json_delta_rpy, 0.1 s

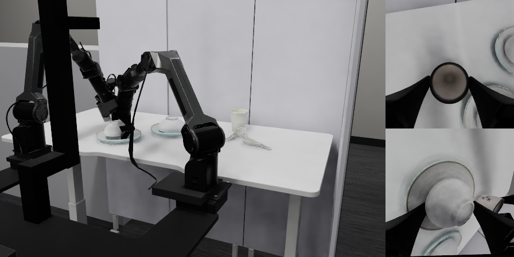R 296 178 47, 26 41 -87, 48 73 48, 97. L 433 294 71, 49 -10 -86, -20 -98 0, 79. Camera -818 -645 426, 88 40 -27, 42 -91 1

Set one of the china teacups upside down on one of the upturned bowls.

{"right": {"grip": 1.00}, "left": {"position": {"x": -0.1, "y": 0.3, "z": -0.1}, "rotation": {"roll": 0.3, "pitch": 0.0, "yaw": 0.2}, "grip": 0.58}}
